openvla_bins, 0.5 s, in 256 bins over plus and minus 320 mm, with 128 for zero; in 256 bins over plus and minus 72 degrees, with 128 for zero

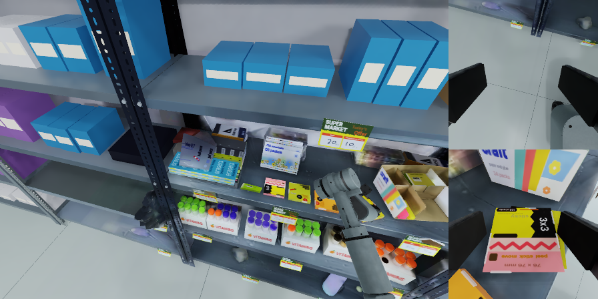R 484 180 737, 75 26 60, 35 62 -70, 88. L -375 607 771, 3 39 92, 100 2 -4, 88. Base. Camera 679, -2 -75 -67

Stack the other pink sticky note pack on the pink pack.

128 129 128 128 128 128 219 128 128 128 128 128 128 254 128 128 128
